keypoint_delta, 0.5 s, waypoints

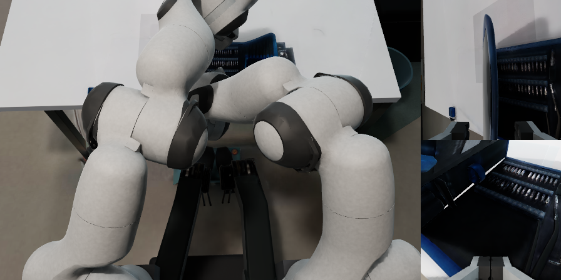R -69 969 603, -36 80 48, 84 5 54, 1. L -66 844 701, -63 78 1, 78 63 -2, 40. Camera 986, 0 91 40, 100 0 0

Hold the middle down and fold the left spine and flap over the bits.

R504486498509506493502506488 L465499506606523498575566497
